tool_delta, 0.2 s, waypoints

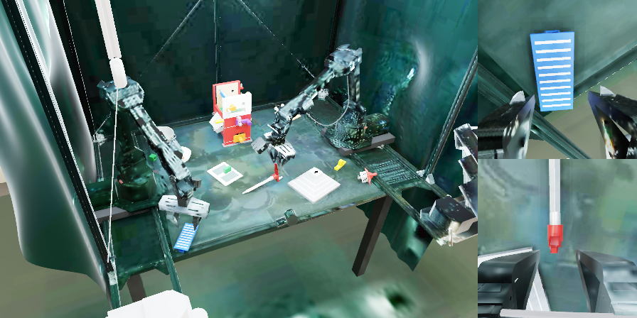R 150 845 1044, -7 100 -4, -47 0 88, 34. L -165 866 749, 1 100 -1, 97 -1 -23, 54. Camera 936, 0 62 78, 100 0 0

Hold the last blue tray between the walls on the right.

R499499495500501499499 L501495504502501500501
